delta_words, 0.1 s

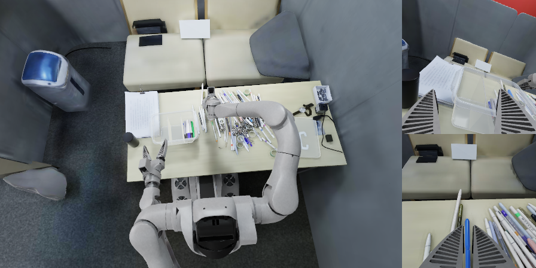R 46 1178 641, -4 81 59, 100 0 6, 17. L -255 1065 307, -8 37 93, 93 -31 21, 119. Camera 1272, -1 95 32, 100 1 0

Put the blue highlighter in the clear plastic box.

R left 1 down 29 near 7 ccw 1 open 6 L open 1
